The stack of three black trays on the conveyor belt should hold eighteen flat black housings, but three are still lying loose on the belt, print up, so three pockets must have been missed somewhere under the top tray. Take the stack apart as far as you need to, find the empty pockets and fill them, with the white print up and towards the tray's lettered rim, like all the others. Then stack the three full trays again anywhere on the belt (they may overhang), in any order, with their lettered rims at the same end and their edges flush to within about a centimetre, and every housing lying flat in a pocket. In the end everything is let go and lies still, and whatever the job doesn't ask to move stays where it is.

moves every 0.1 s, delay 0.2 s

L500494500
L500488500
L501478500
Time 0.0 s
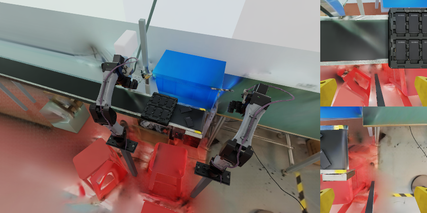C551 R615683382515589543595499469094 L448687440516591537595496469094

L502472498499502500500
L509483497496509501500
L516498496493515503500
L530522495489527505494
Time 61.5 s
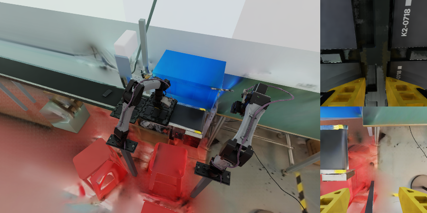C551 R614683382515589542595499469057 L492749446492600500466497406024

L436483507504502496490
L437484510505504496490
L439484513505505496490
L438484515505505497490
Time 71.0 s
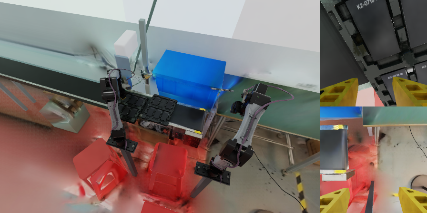C551 R614683382515589542595499469057 L419744465496600495582501443042

L470498516499418499508
L470499516499418498506
L470499516499418498508
L470499515499418498505
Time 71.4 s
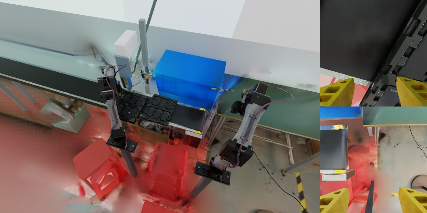C551 R614683382515589542595499469057 L409744473500600494596502527053

L470499515499418498507
L470499514498418498505
L470499514498418498507
L470500512498419498505
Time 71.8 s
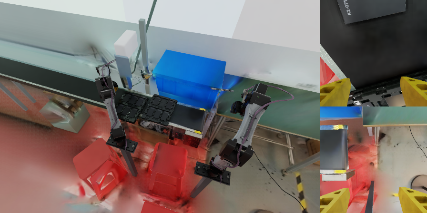C551 R614683382515589542595499469057 L401744479505600497557500582061

L473501509497424497505
L475501507497429497500
L479503505499439497500
L483505501500446497500
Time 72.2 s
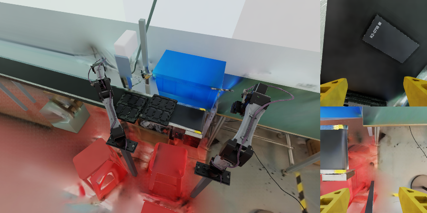C551 R614683382515589542595499469057 L391744489506600504476498597069

L488512498499456497500
L488519501500464498500
L490527501498475498500
L492532501495482497500
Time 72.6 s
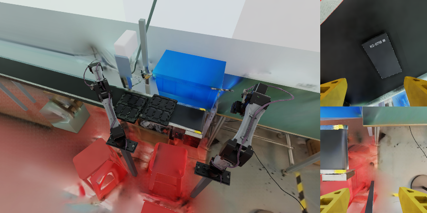C551 R614683382515589542595499469057 L386745490505600507439497579069

L493528501496489498500
L495522499497493499500
L497511495498496499500
L496504497
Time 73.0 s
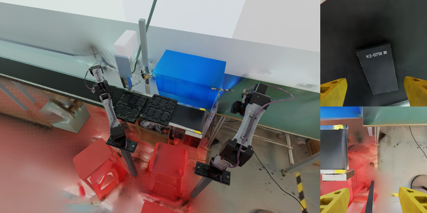C551 R614683382515589542595499469057 L385754492506600505427501568069

L495498499
L495496499
L496496498
L496496498
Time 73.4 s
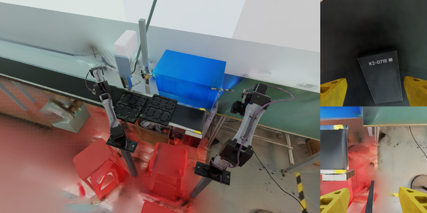C551 R614683382515589542595499469057 L385756491507600503426503567069

L496496497
L496496497
L496496497
L496494498
L496494498
L496494498
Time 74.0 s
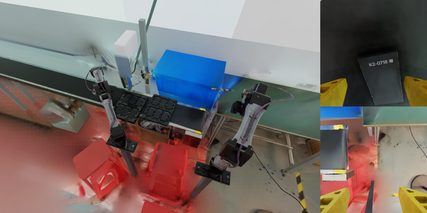C551 R614683382515589542595499469058 L385757491507600503426503567069

L496494498
L496494498
L496494498
L496494498
L496494498
L496494498
L496494498
L496494498
L496494498
L496494498
L496494498
L496494498
L496494498
L496494498
L497494498
L497495499
L499495499
L500495500
L500495500
L497500501502499500500
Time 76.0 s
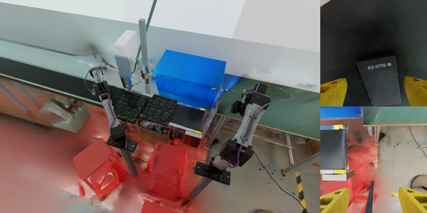C551 R614683382515589542595499469058 L384757491507600503425503566069

L494506502502499499500
L494508502
L495507503
L498507503
L501506502
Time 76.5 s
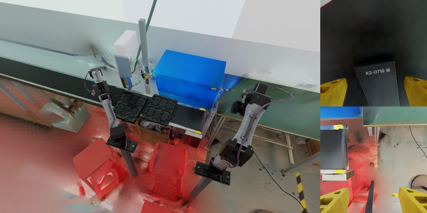C551 R614683382515589542595499469058 L383758491507600504424503565069

L500502503
L501502502
L501502501
L501502502
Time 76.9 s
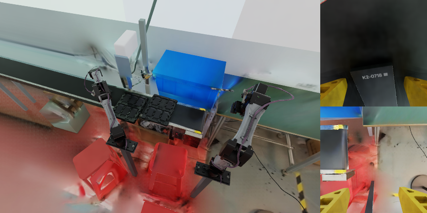C551 R614683382515589542595499469058 L382759491507600505424502565069

L501502501
L501502501
L501502501
L501502501
L501502501
L501502501
L501502501
L501502501
L501502501
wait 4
L501501500500500500460
L501501500500500500460
L501501500500500500460
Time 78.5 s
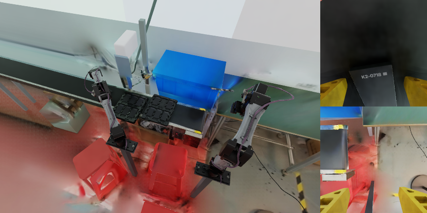C551 R614683382515589542595499469058 L382759491507600505424502565050

L501501499500500500460
L501502499499500500460
L501501498499500500460
L501501498
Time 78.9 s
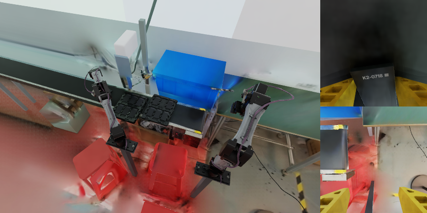C551 R614683382515589542595499469058 L382760492507600506424502565046

L501501498
L501501498
L501501498
L501501498
L501501498
L501501498
L501501498
L501501498
L501501498
L501501498
L501501498
L501501498
L501501498
L501500498
L501500498
L500500498
L500500498
L500500498
L501500498
L501500498
L501500498
L500500498
L501500498
L501500498
L501493498
L500485498
L501469497501501501490
L501456498503501502490
L507451490502506501490
L510439486503510502490
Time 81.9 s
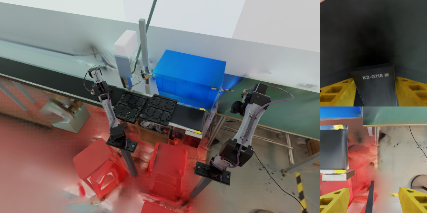C551 R614683382515589542595499469058 L382756492507600506424501565046

L519441479502519501490
L528449471501526500490
L544467465500535500490
L554481466502542500490
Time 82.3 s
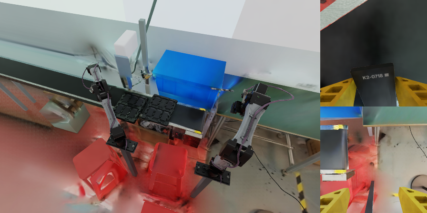C551 R614683382515589542595499469058 L385745486508600504431503572046

L564486472505550501490
L569485479509556501490
L573485485511559501490
L576485487510560500490
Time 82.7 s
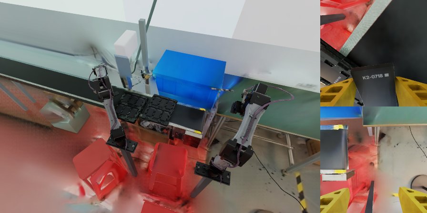C551 R614683382515589542595499469058 L409742468512599492473511596046

L577487491509559499490
L578489492508559499490
L580491494507558499490
L581490495506558498490
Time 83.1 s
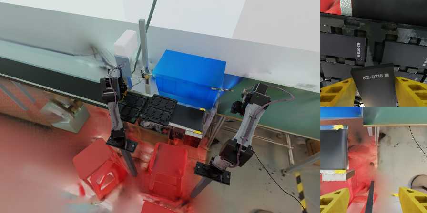C551 R614683382515589542595499469058 L433740461509599490527507596046

L581490499506558498490
L581489502505557498490
L582490510504557498490
L582495513502557499490
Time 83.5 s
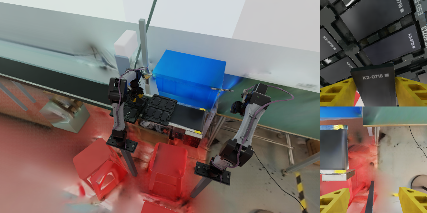C551 R614683382515589542595499469058 L461739455505599488578504562046

L576500514501555501490
L570500513500553502490
L558501515500547502490
L548504516499542502490
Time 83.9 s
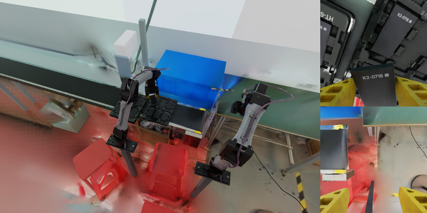C551 R614683382515589542595499469058 L492739459501599490600499501046

L533513512500534502490
L521521510501528502490
L508527503498520504490
L507527505498514504490
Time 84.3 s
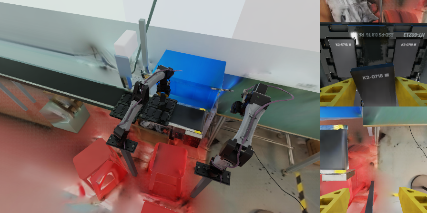C551 R614683382515589542595499469058 L508742464499600493595498467046

L505523506499508502490
L501518503500505502490
L500509501500503501490
L502502503502502499490
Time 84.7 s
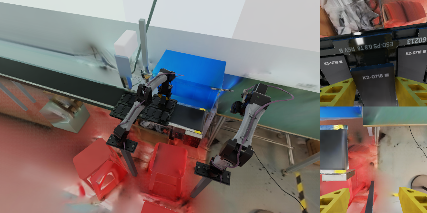C551 R614683382515589542595499469058 L508752465494599489590500456046

L504495506504502498490
L504495506504501498490
L504493505504501498490
L504492505504501498490
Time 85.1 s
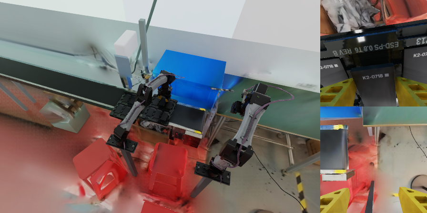C551 R614683382515589542595499469058 L507754464493599487589501455046

L503491505503501498490
L504489505504501498490
L504489505504501498490
L504489505504501498490
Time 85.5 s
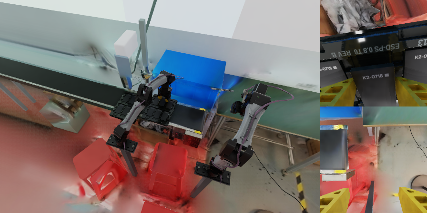C551 R614683382515589542595499469058 L507755464492599487589501455046

L504489505504501498490
L504489505504501498490
L504490505504501498490
L504490505503501498490
L503490505503501498490
L502491504502500498490
L500497500
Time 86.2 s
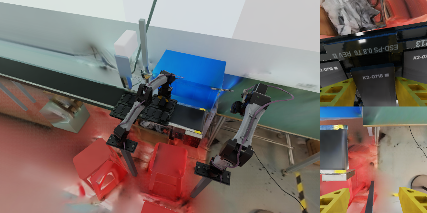C551 R614683382515589542595499469058 L509753466494599490589501454046

L499497500
L499497500
L499497500
L499497499
L499497500
L499497499
L499497500
L499497500
L499503497504501500490
L498509496507501500490
L498511496509502499490
L506506505512502496490
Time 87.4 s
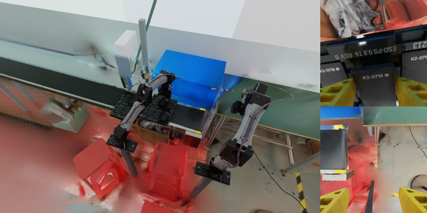C551 R614683382515589542595499469058 L507755464492599489588502453046

L509505510510501495490
L508508510507500496490
L506509508505500497490
L506509508505499497490
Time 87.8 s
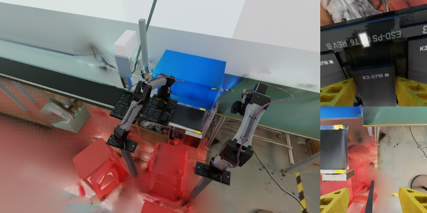C551 R614683382515589542595499469058 L506756462492600495587505452046

L506509508504499498490
L506509508504499498490
L506509508504500498490
L506509508504500498490
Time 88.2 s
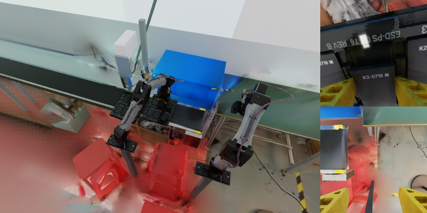C551 R614683382515589542595499469058 L506756462493600496587505452046

L506509508504500498490
L506509508504499498490
L506509508504499498490
L506508508503499498490
L505508508503500499490
L505508508503500498490
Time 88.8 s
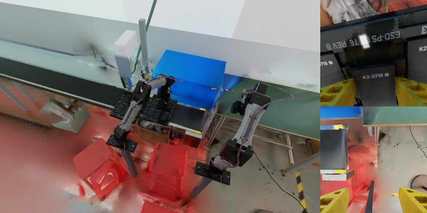C551 R614683382515589542595499469058 L506757462493600496587504452046

L505505508503500498490
L505502508503499499490
L505497508503499499490
L505492508503499498490
L505492508503499499490
L502494505
L501496504500498500490
L499500503498497501490
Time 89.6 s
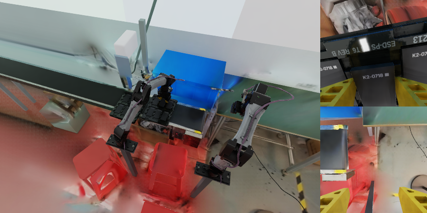C551 R614683382515589542595499469058 L508755465495600500587504452046

L498503501497497502490
L497506500497497502490
L496511497496497503490
L495512496496497503490
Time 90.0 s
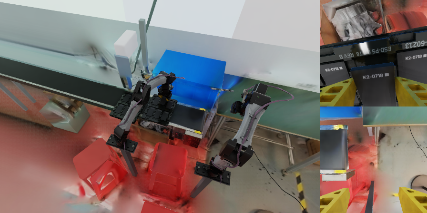C551 R614683382515589542595499469058 L510751467497600503588504452046

L495512497496497503490
L496511497496498502490
L496511497496498502490
L496511497496498502490
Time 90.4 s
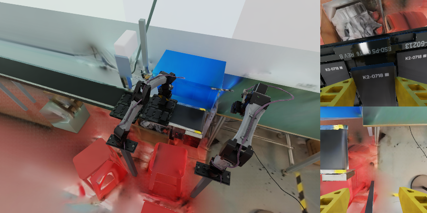C551 R614683382515589542595499469058 L509751467497600503588504453046

L496511497496498502490
L496511497496498502490
L497511497496498502490
L498510497497498502490
L499505498
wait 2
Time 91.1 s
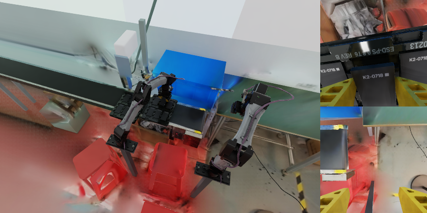C551 R614683382515589542595499469058 L509754466495600500588505453046

hold
L497507497
L496513495
L496516495
L499511498
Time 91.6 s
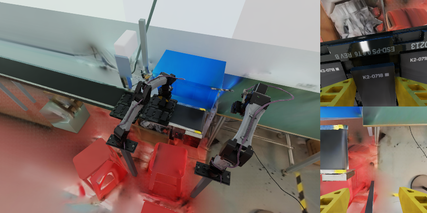C551 R614683382515589542595499469058 L508756465494600499589505454046

L499509498
L499508498
L498508497
L498508497
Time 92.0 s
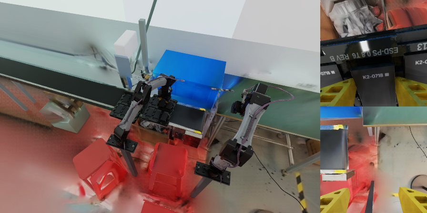C551 R614683382515589542595499469058 L508757465495600500589505454046

L497508497
L497508497
L498508497
L498508497
L498508497
L498508497
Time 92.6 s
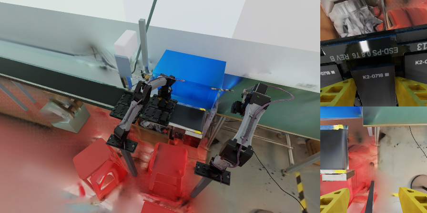C551 R614683382515589542595499469058 L508757465495600500589505454045

L498508497
L498508497
L497511496
L497514495
L497515495
L497517495
L496516495
L496515495
L496515495498499502490
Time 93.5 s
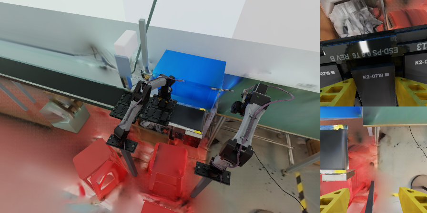C551 R614683382515589542595499469058 L508757465496600501589504454045

L496516495498499502490
L496516495497499502490
L496516495497499502490
L496516495497499502490
L496516495498499502490
L496516495498499502490
L496516495497499502490
L496516496497499502490
L496516496497499502490
L496516495498499502490
L496519494
L496523492497499502490
L495524493497499502490
L495526493497499502490
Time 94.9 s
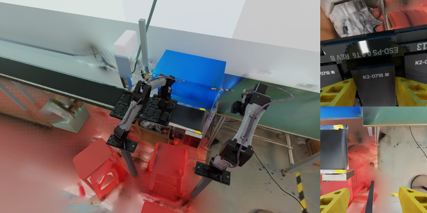C551 R614683382515589542595499469058 L508757465496600502589504455045

L495526493497499502490
L495526493497499502490
L495526493496499503490
L495526493496499503490
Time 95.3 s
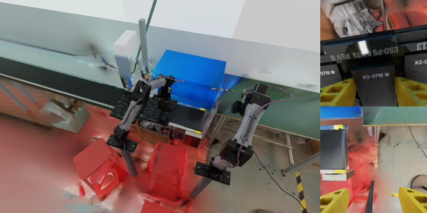C551 R614683382515589542595499469058 L508757465497600502589504455045

L495526493496499503490
L495525493496499503490
L495526493496500503490
L495526493496500503490
L495525493496500503490
L495525493496500503490
L495525493496500503490
L495526493496500503490
L495529491496499503490
L495533489496499503490
L495535489496499503490
L495536490495499503490
L495536490495500504490
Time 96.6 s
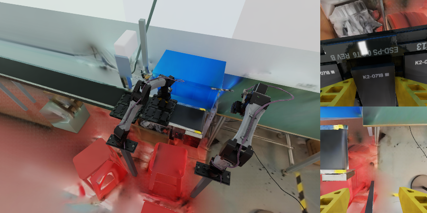C551 R614683382515589542595499469058 L508757465498600503589504455045

L495536490495500504490
L495536490495500504490
L495536490495500504490
L495536490495500504490
L495536490495500504490
L495535490495500504490
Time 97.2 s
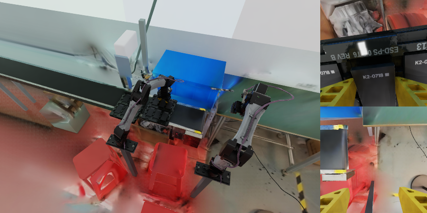C551 R614683382515589542595499469058 L508757465498600504590503456045

L495535490495500504490
L495535490495500504490
L495535490495500504490
L495536490495500504490
L495536490494500504490
L496540488495500504490
L496544486495500504490
L496547486494500504490
L496548486494500505490
L496548486494500505490
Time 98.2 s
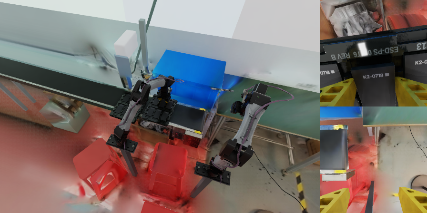C551 R614683382515589542595499469058 L508757465499600505590503456045

L496548486494500505490
L496548486494500505490
L496548486493500505490
L496548486493500505490
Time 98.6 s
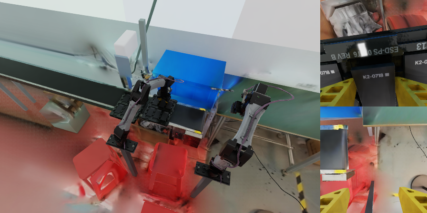C551 R614683382515589542595499469058 L508757465499600505590503456045

L496548486493500505490
L496548486493500505490
L496548486493500505490
L496548486493500505490
L496548486493500505490
L496548486493500505490
L496548486493500505490
L497553484493500505490
L497557481493500505490
L497560481493500505490
L497562482493500505490
L497562482492501506490
L497562481492501506490
